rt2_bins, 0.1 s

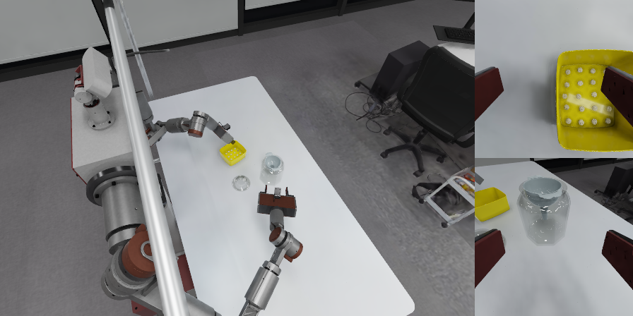R 538 -153 159, 43 77 -47, 87 -49 1, 84. L 457 260 103, 47 16 -87, 31 -95 -1, 84. Camera 171 -626 1180, 21 55 -81, 93 -36 0

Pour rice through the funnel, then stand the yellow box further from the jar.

0 128 128 128 128 128 128 1 128 128 127 128 128 128 19
